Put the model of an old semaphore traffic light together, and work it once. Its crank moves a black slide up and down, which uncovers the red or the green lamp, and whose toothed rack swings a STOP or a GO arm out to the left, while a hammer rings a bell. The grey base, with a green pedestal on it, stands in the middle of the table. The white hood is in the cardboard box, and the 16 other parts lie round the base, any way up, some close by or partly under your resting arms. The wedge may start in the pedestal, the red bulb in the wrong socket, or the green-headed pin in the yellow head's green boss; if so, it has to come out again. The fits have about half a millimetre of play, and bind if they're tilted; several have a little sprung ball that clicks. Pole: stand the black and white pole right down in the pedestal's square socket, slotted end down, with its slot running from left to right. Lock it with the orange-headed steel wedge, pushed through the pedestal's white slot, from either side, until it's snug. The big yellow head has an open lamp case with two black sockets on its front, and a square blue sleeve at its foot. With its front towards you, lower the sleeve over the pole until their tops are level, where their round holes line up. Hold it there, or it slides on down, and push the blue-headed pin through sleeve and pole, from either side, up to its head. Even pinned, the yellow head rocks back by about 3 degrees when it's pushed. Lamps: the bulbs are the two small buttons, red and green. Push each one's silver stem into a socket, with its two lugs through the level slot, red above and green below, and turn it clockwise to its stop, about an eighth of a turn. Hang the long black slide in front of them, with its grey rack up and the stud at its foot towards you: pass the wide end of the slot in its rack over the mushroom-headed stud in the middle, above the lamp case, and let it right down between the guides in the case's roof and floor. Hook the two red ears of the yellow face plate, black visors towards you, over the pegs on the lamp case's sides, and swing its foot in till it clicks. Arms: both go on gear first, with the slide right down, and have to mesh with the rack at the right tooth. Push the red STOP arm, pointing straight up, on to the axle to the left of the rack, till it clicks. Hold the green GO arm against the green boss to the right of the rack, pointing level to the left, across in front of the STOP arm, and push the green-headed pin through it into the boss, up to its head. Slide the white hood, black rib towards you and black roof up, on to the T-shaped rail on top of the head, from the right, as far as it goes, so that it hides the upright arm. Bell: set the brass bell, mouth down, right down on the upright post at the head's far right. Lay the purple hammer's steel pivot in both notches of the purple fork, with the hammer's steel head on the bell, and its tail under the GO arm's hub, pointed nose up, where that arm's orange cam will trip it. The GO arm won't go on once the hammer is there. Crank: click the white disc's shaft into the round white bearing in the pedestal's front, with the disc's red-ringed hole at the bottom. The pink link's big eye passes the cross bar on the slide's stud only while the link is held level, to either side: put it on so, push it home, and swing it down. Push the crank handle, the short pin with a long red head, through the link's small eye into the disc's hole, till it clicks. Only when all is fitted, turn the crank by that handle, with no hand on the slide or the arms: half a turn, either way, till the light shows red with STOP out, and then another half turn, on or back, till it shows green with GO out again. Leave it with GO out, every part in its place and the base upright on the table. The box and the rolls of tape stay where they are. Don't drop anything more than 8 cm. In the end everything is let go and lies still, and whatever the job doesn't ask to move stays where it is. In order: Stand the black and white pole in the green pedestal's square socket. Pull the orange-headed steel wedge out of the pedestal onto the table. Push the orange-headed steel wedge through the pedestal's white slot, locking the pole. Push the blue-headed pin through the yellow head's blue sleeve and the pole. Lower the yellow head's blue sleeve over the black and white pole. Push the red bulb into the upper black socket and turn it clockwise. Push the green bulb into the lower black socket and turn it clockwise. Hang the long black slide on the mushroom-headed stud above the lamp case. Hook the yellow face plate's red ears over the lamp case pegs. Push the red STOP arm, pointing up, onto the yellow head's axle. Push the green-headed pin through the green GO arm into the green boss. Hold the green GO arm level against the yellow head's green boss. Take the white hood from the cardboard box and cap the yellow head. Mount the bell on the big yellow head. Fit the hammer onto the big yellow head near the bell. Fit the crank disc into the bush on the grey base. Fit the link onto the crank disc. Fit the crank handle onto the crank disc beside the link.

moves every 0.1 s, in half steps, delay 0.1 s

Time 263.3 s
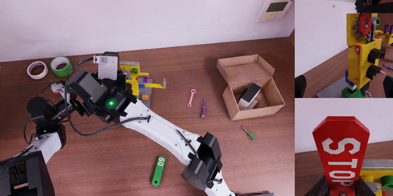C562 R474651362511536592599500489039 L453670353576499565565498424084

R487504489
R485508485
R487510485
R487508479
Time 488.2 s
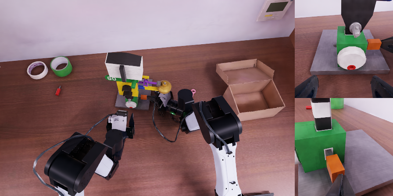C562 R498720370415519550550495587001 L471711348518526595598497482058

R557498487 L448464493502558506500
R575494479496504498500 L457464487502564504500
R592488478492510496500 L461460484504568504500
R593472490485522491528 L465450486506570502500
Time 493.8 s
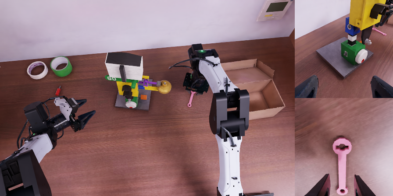C562 R549723375501600502595500468028 L444693346574524562565499424058

R496522498
R496522498
R496516498
R496518498
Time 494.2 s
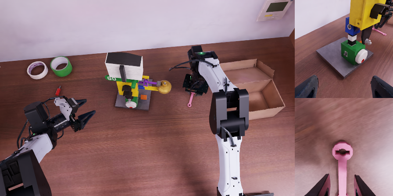C562 R549726375501600503595500468028 L444693346574524563565499424058

R496522496
R496526496
R496524496
R496520496
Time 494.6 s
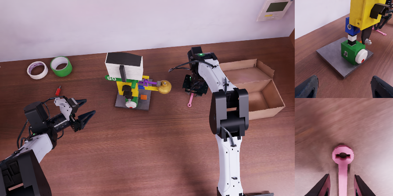C562 R549727375501600503595500468028 L444693346574524563565499424058

R496516496
R496516496
R496516496
R496514496
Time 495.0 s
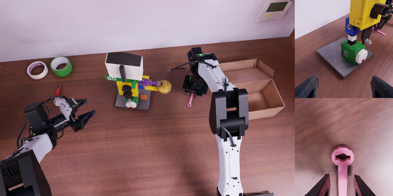C562 R549729375501600502595500468028 L444693346574524563565499424058

R496506498
R496502500
R496500500
R496500500
hold
R498500500500500500472
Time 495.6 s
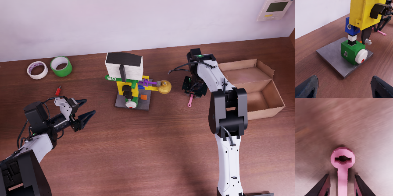C562 R549730374501600501595500469028 L444693346574524563565499424058

R500500500500500500472
R500500500500500500492
R500500500500500500492
R500500500500500500492
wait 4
R500494500
R500488500
R500470500
R500454502
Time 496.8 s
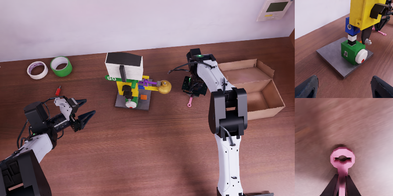C562 R549730374501600500595499468009 L444693346574524563565499424058

R493428512508496500492
R486406527518494499492
R467382540534482498492
R453356551550472495492
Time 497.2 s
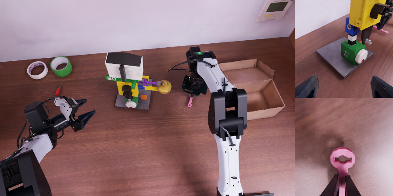C562 R547725373502600499596498470009 L444693346574524563565499424058

R441326554564464494492
R439308546569460492492
R444312527565460488492
R449324515561462486492
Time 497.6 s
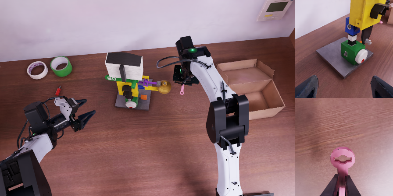C562 R534702382499595533599505490008 L444693346574524563565499424058

R452334499559466486492
R454332491557468485492
R458332473555468485492
R458330465553468485492
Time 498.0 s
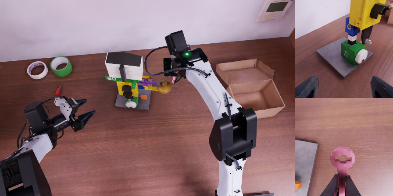C562 R522682383494581558600501509008 L444693346574524563565499424058

R461332452551470487492
R463336446551472487492
R472340436551474489492
R476342430551474489492
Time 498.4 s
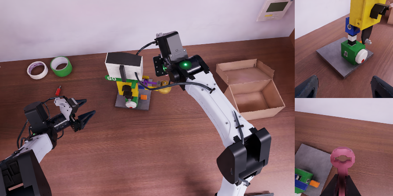C562 R512660376484565574596494526008 L444693346574524563565499424058

R479348421551476489492
R481352413551476487492
R482364403551476483492
R484374397551476481492
